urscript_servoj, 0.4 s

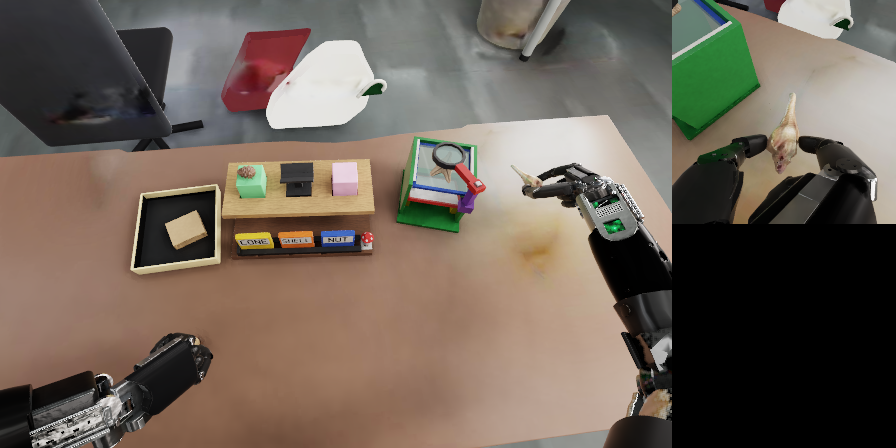R joints -42 -57 11 -60 -20 37 9, 476 -464 94, 59 35 -73, 48 -87 -2, 28, tips 15 23 149, 1 73 145, -6 34 78, -21 38 75, -39 42 75. L joints -65 92 -81 -132 -72 5 -20, 230 216 81, 56 12 -82, 20 -98 0, 52, tips -46 7 141, -34 80 137, -20 31 71, -5 35 68, 12 40 69. Camera 134 -23 667, 46 -6 -89, -12 -99 0
servoj([-0.7288, -0.9962, 0.1861, -1.0489, -0.3570, 0.6485, 0.1549]) # right
rq_move(179) # right
set_thumb([0.015, 0.023, 0.149]) # right
set_index([0.001, 0.073, 0.145]) # right
set_middle([-0.006, 0.034, 0.078]) # right
set_ring([-0.021, 0.038, 0.075]) # right
set_little([-0.039, 0.042, 0.075]) # right
servoj([-1.1334, 1.6109, -1.4074, -2.3113, -1.2539, 0.0811, -0.3496]) # left
rq_move(119) # left
set_thumb([-0.046, 0.007, 0.141]) # left
set_index([-0.034, 0.080, 0.137]) # left
set_middle([-0.020, 0.031, 0.071]) # left
set_ring([-0.005, 0.035, 0.068]) # left
set_little([0.012, 0.040, 0.069]) # left

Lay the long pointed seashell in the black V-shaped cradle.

servoj([-0.7847, -1.1366, 0.1955, -1.2145, -0.4002, 0.5593, 0.3986]) # right
rq_move(255) # right
set_middle([-0.006, 0.034, 0.079]) # right
rq_move(123) # left
set_thumb([-0.046, 0.006, 0.141]) # left
set_index([-0.034, 0.081, 0.137]) # left
